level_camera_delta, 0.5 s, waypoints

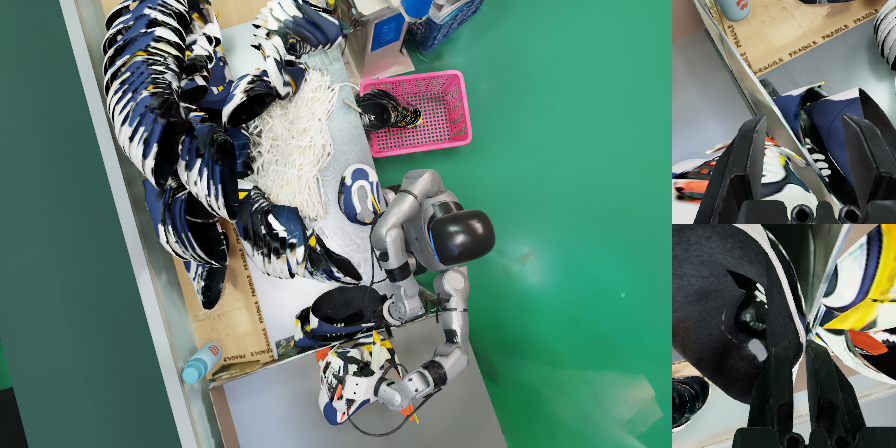R 106 1156 -237, -39 82 -41, 33 -29 -90, 8. L 2 1042 -327, -80 56 21, 24 -1 97, 44. Camera 1322, 0 100 4, 100 0 0

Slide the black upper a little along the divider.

R502510499498499505492 L500500500500500500499
